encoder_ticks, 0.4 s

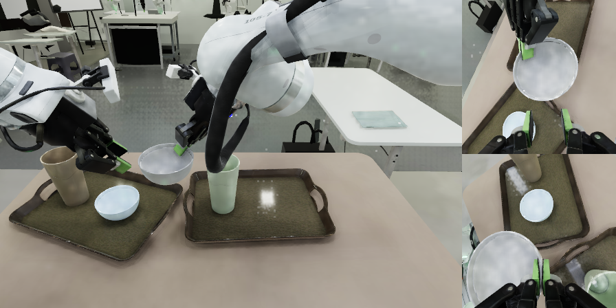R joints 32 -3 11 -120 34 142 -33, 430 72 244, 11 57 -81, 85 -48 -23, 7. L joints -26 -53 -3 -158 -22 140 54, 342 173 276, 39 -43 -82, -90 -38 -23, 40. Camera -81 -25 568, 83 -2 -55, -2 -100 2
2413,2011,2173,682,2437,3666,1667,7,1748,1450,2009,248,1800,3636,2667,40

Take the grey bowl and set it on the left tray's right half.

2445,2181,2201,873,2364,3652,1719,0,1749,1450,2010,249,1800,3635,2667,40
